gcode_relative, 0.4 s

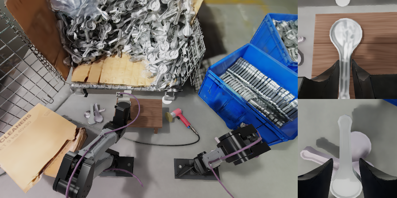R 138 -429 53, 51 -27 -82, -53 -85 -5, 43. L 283 178 177, 84 6 -54, 4 -100 -5, 20. Camera -126 28 1006, 51 2 -86, 3 -100 0

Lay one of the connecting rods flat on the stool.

T1 G91 G1 X-0.1 Y-0.1 Z-0.1 A0.0 B0.0 C-0.1 S38.6
T2 G91 G1 X0.0 Y-0.6 Z0.5 A0.0 B0.0 C0.0 S0.0
